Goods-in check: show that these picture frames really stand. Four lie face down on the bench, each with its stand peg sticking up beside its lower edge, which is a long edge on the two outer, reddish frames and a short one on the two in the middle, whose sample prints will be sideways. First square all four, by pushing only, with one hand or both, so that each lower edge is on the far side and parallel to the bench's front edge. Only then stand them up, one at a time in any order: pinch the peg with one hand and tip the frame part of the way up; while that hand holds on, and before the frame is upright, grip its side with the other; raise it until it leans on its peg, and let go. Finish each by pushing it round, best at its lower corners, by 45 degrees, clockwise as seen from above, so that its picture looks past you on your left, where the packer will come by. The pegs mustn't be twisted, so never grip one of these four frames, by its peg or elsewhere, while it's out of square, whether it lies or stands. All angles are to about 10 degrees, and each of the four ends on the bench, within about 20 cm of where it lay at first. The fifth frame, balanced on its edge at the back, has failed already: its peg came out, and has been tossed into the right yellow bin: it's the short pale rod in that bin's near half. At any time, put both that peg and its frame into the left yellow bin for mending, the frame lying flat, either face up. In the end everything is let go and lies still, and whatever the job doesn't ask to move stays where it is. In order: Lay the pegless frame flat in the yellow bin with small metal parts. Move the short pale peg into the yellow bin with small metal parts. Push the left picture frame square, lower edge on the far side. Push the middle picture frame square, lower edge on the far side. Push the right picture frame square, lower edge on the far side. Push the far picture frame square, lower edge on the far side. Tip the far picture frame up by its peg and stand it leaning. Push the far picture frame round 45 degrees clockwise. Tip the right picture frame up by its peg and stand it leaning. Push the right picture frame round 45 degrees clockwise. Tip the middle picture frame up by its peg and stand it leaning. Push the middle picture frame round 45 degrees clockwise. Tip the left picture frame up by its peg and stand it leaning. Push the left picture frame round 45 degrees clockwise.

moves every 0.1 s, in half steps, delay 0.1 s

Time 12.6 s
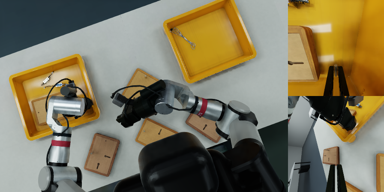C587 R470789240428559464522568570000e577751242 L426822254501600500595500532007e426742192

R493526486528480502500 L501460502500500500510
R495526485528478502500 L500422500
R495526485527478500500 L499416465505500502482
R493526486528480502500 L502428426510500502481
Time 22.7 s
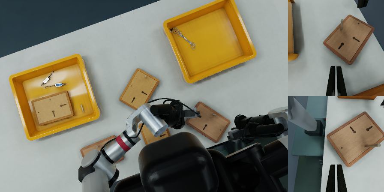C587 R596813228458590484465500594000e635691241 L545813246560579506511500401000e459755198

Le491496509
hold
hold
hold
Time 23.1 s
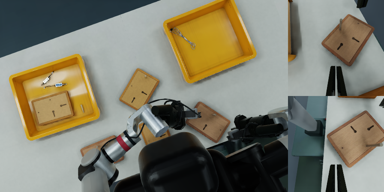C587 R596813228459590484465500594000e635693241 L545813246560579506511500401000e459754199

R504522503 L499518503501502497500
R504544505 L501538502
R495538507 L505538496
R486522509 L516522488e503496512
R493510523502492499500 L508510476e487496506
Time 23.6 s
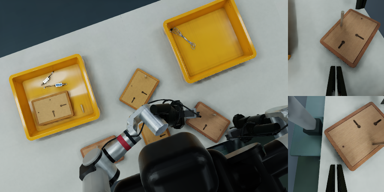C587 R596820229459590484465500594000e634698242 L546819246562579506511500401000e459755198

R503504534502486499500 L496504469
R505500542502478499500 L496502464
R503500543500474500500 L500502458
R497500548501472502500 L503502456
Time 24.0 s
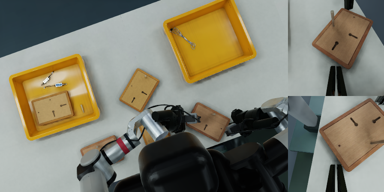C587 R597820236462590479452500588000e629698249 L546819239561579507510500401000e457755196

R493500546503472501500 L508502456
R488500544503472501500 L513500458
R485500543500472500500 L514500460e496504487
R482500542500472500500 L514500460e496502487
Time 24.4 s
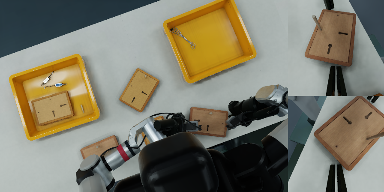C587 R595820245467590472435500576000e624698256 L548820231561579506511500401000e456757191

R479500539501472502500e486510513 L513500463
R482500531500478500500e496512502 L511500468
R483500524500484500500 L510502475
R501486515501492502500 L493484486
